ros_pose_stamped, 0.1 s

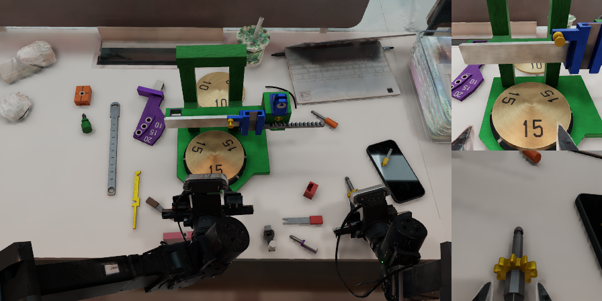R 370 -288 26, 86 20 -47, 31 -94 16, 30. L 321 58 166, 95 14 -27, 15 -99 2, 55. Camera 17 -5 862, 48 4 -88, 11 -99 1
right_pose: {position: {x: 0.3698, y: -0.2883, z: 0.0256}, orientation: {x: -0.839, y: -0.174, z: -0.515, w: 0.014}}
right_gripper: {position: 0.0302}
left_pose: {position: {x: 0.3210, y: 0.0578, z: 0.1657}, orientation: {x: -0.795, y: -0.064, z: -0.602, w: 0.038}}
left_gripper: {position: 0.0550}

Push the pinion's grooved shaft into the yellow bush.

right_pose: {position: {x: 0.3750, y: -0.2875, z: 0.0223}, orientation: {x: -0.839, y: -0.171, z: -0.516, w: 0.017}}
right_gripper: {position: 0.0298}
left_gripper: {position: 0.0540}
